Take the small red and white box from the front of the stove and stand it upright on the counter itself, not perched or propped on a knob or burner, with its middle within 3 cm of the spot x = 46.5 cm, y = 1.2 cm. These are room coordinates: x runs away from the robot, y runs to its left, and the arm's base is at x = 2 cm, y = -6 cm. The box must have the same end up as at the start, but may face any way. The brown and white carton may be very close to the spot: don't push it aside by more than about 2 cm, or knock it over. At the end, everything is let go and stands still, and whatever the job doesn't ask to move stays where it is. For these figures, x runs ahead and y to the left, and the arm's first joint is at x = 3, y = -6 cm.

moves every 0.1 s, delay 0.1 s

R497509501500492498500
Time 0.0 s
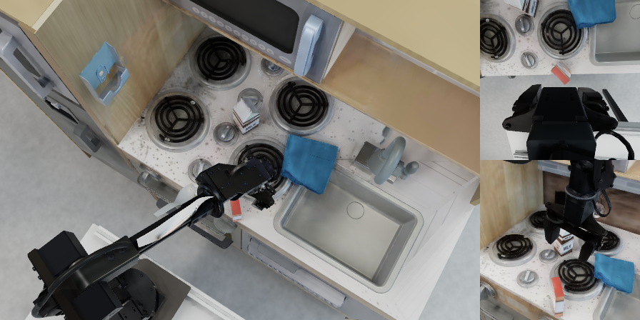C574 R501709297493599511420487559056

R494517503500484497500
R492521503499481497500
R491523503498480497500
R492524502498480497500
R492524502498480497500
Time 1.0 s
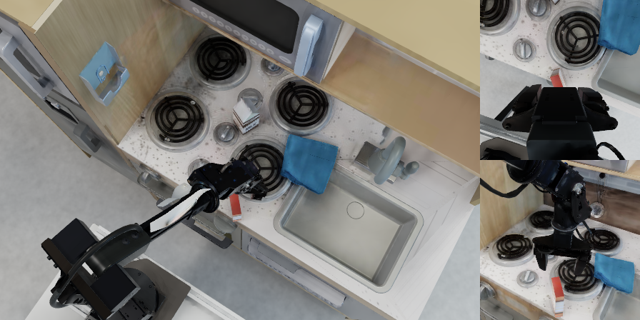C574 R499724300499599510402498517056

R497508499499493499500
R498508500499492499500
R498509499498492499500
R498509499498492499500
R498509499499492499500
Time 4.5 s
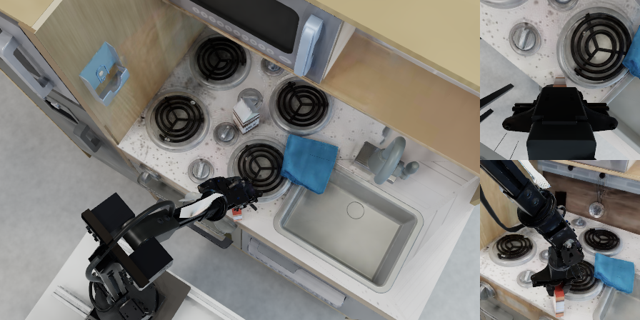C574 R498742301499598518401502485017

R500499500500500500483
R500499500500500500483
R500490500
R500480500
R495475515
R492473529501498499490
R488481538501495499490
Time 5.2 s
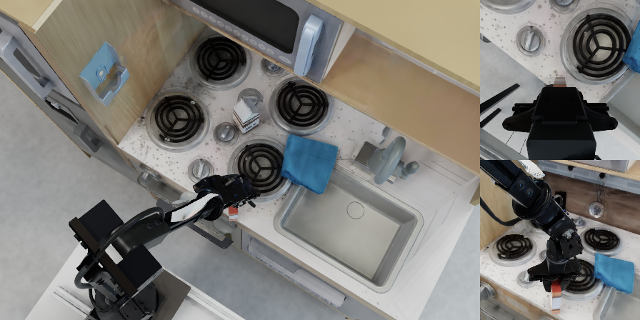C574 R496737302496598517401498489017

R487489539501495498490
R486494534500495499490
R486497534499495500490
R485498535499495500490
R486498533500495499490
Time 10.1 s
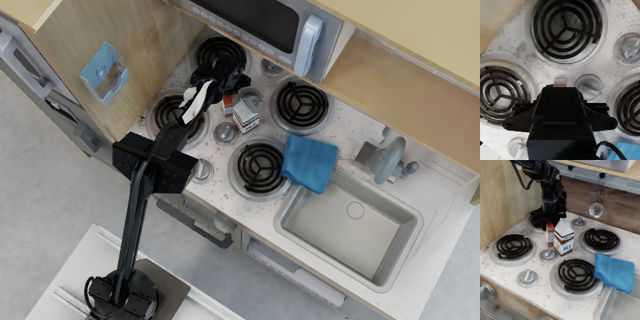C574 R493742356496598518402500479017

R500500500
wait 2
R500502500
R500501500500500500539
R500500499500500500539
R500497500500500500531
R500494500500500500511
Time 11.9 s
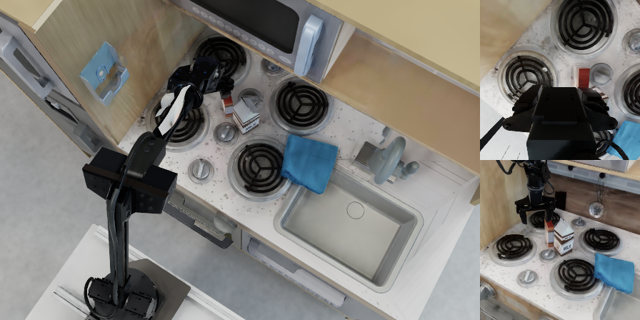C574 R484730349496598518402500479055

R490495497
R491496497
R492496497
R491496497
R493497497
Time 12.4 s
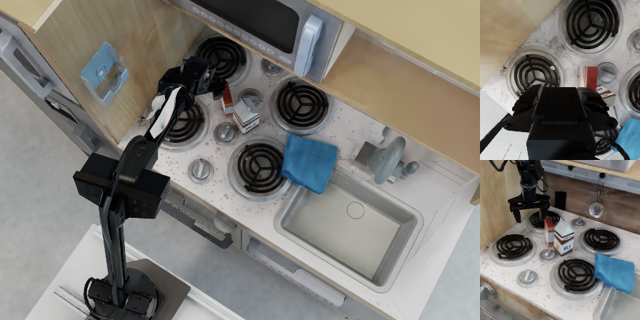C574 R481728348496598518402500479055

R496498499
R497499500
R498499500
R498499500
R498500500
R498500499
R498499500
R498499500
R498500499
R498499500
R497500500
R498499500
R498499500
R498499500
R498499500
R498499500
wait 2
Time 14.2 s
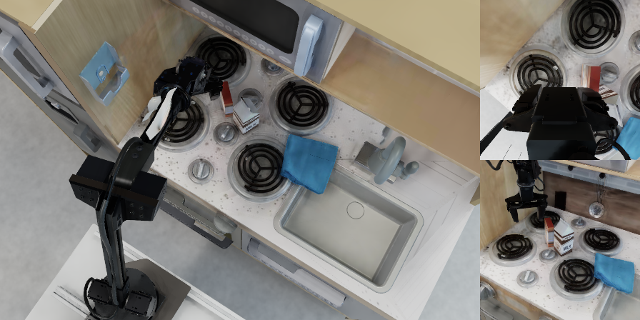C574 R480727348496598518402500478055

hold
hold
hold
hold
hold
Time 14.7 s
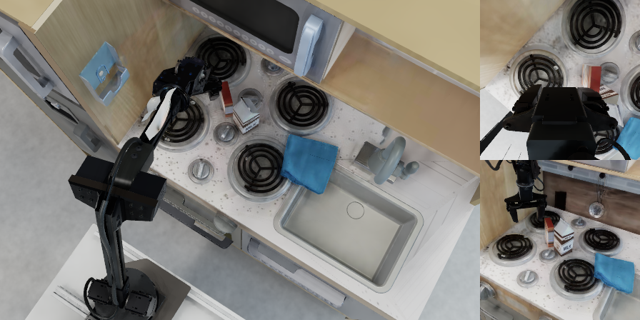C574 R480728348496598518402501478055

hold
hold
hold
hold
hold
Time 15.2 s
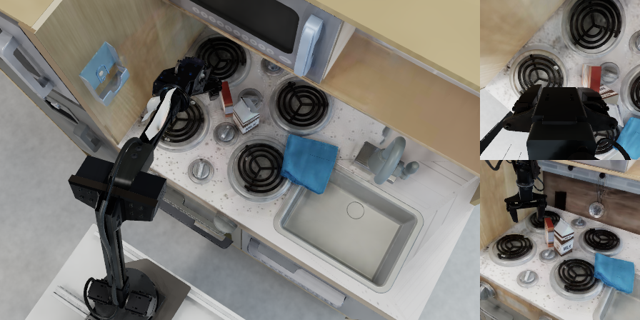C574 R480728348496598518402501478055

hold
hold
hold
hold
hold
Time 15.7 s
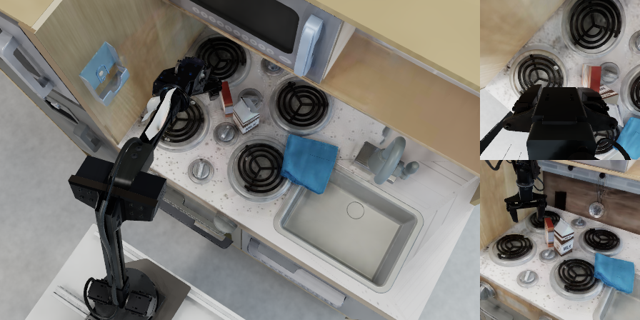C574 R480728348496598518402501478055

done
